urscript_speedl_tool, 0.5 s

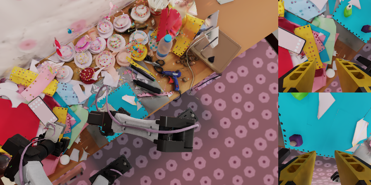R -89 842 -46, 5 100 -1, 58 -2 81, 45. L -355 779 -127, 9 97 24, 94 -1 -34, 47. Camera 899, 0 99 10, 100 0 0

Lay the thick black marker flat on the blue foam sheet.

speedl(in_tool([-0.008, 0.120, 0.011, 0.01, 0.00, -0.11]), a=5) # right
rq_move(132) # right
speedl(in_tool([0.000, 0.000, 0.000, 0.00, 0.00, 0.00]), a=5) # left
rq_move(127) # left
